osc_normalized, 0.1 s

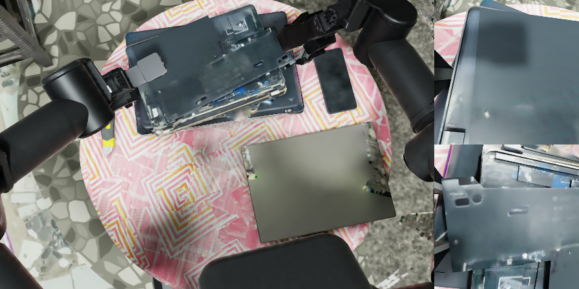R 542 -214 61, 9 38 -92, 96 22 18, 55. L 520 178 57, 31 -17 -94, -93 -28 -25, 0. Camera 148 45 1139, 18 -4 -98, -19 -98 0

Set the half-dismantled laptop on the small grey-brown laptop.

[-0.051, -0.032, 0.021, 0.000, 0.000, 0.000, -0.05, -0.042, -0.030, 0.029, -0.001, -0.006, -0.003, 1.00]
